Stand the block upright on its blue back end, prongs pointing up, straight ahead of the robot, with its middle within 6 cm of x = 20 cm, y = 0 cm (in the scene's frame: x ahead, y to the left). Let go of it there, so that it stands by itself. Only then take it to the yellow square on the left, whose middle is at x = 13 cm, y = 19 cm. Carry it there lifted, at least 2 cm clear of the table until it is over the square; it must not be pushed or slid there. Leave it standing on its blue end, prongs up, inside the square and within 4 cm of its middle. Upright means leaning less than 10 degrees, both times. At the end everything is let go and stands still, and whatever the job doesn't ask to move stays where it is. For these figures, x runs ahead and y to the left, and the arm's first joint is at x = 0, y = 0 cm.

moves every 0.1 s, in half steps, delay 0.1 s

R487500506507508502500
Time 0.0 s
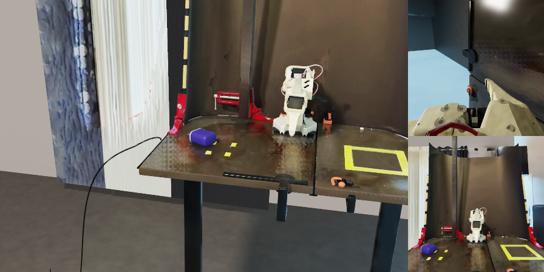C521 R547586484482560422510580559115

R474500512514514504500
R443500526530530503487
R422500536541538501487
R410498546549544495478
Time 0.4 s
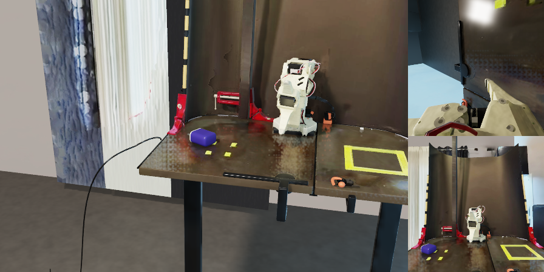C521 R539587488471572437520569570109

R404498554549546486485
R399500561550544475479
R397502568546540465486
R404512560535530464488
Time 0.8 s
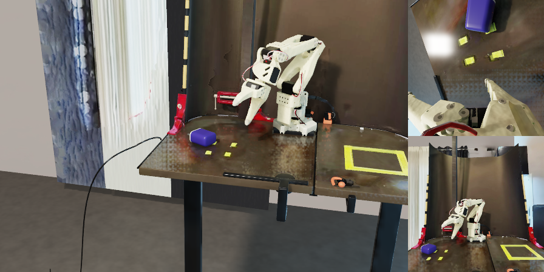C521 R520587501470593479553534578084

R413522552525520465494
R436520537516510473500
R457516524508504482500
R479508510502502493500
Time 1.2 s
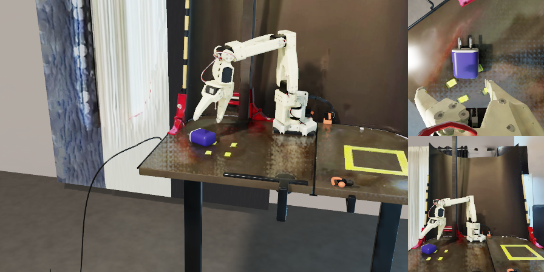C521 R505591510493600498568506573075

R493502504
hold
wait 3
R496512501
R493524501500498500500
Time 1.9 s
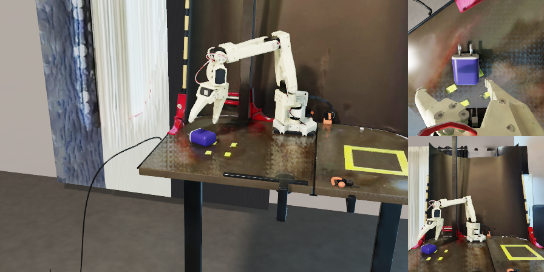C521 R503592511495600499569504573075

R494536502500496500492
R497546503500498500492
R500538503500500497492
R501526502500500497495
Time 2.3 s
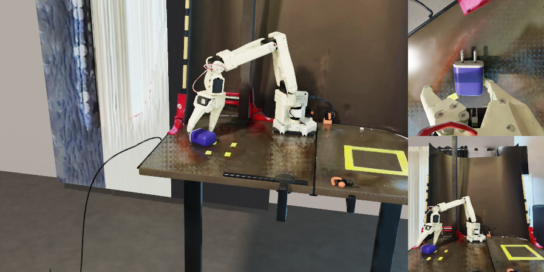C521 R501597511492600499568506573069

R497514497500498500480
R495506494500496500482
R495504494500496500466
R499502496500496500475
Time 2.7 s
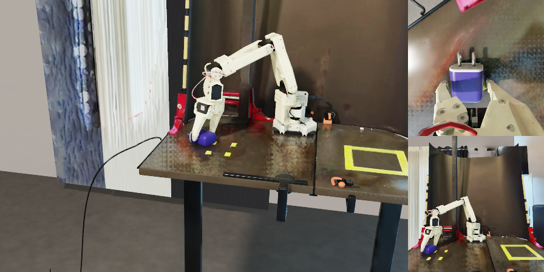C521 R501601511494600499568504574051

R502502496500498500483
R502502496500498500483
R500502497500498500483
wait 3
R506482500
R510462502
R539454490502466499490
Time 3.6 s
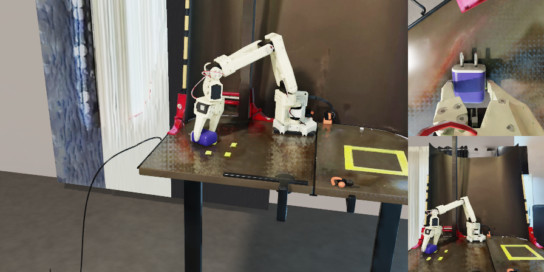C521 R502600511496600500567503574043

R561452473503434503490
R581472462503414500490
R582484460503404500490
R582492460503400500490
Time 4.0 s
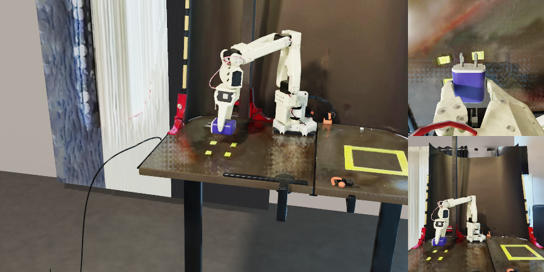C521 R514592505495600499524502597043

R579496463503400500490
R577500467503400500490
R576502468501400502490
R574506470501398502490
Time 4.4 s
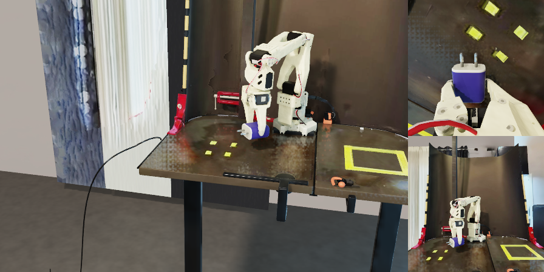C521 R528592499496600498461500592043

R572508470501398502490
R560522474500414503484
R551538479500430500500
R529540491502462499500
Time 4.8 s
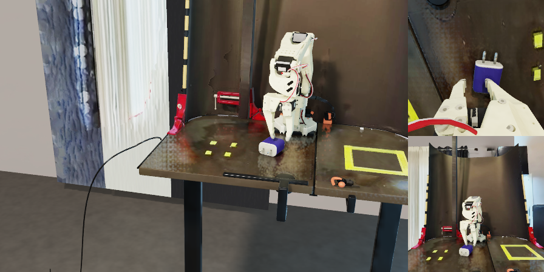C521 R542594493497600496411499545027

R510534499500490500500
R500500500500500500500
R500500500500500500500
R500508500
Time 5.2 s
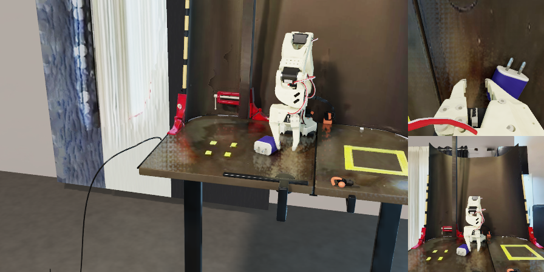C521 R546600492498600498404499529026

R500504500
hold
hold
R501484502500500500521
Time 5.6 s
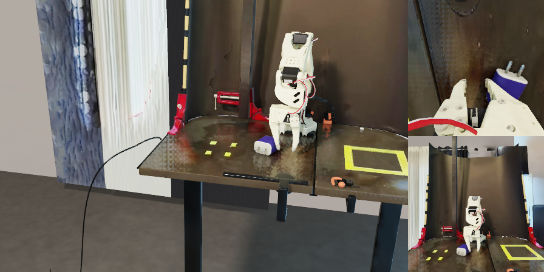C521 R546600491497600496404499529026

R501466502500500500521
R481452506509510498526
R461444507516522494515
R441464517524534487525
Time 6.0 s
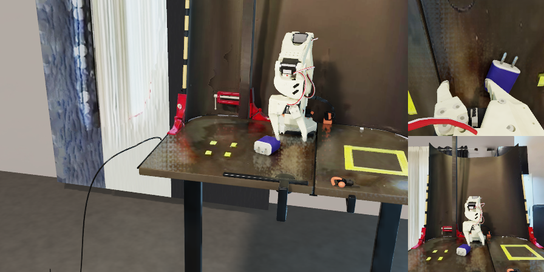C521 R544593493500600503406499533052

R430488526528540481519
R445504522522532483513
R464510513514520488500
R482506507506508495500
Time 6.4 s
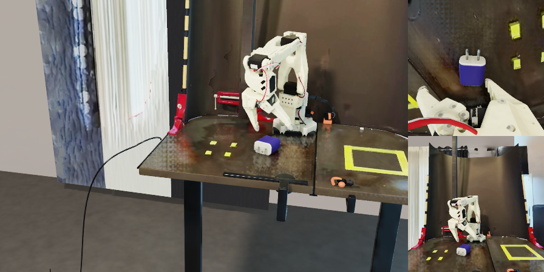C521 R533591497514597519416502554074

R491500502
hold
hold
hold
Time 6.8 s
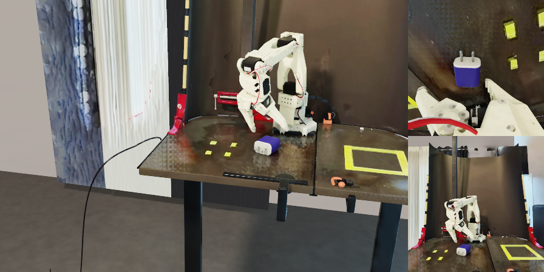C521 R532592497516597520417502555075

hold
R500510503506502495500
R502522506514502488500
R505536509520504483493
R507544508524504482493
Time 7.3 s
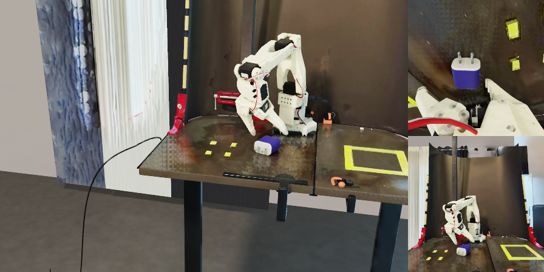C521 R532594498520595524417503556075

R507536508516504488491
R507524508506502495495
R508512501503498500480
R510504496501496502482
